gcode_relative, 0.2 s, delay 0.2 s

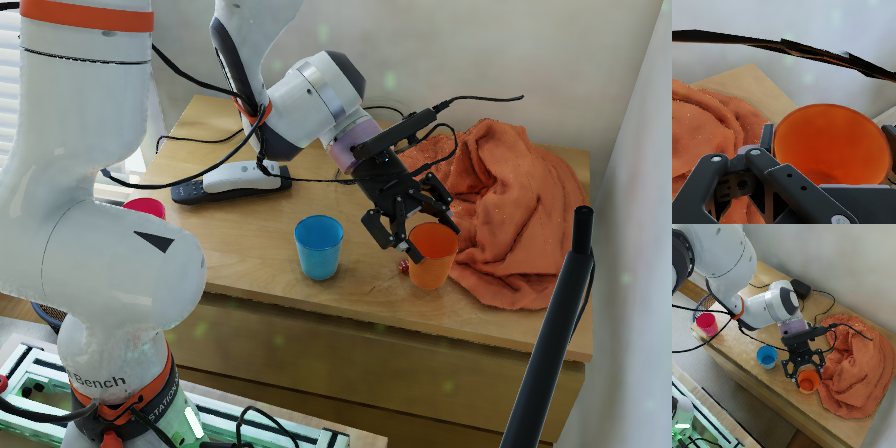R 367 -303 99, -46 -78 -44, -86 50 1, 77. Camera -369 -380 876, 67 22 -71, 30 -95 0

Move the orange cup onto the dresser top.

G91 G1 X0.4 Y0.0 Z0.1 A0.0 B0.0 C0.0 S59.6
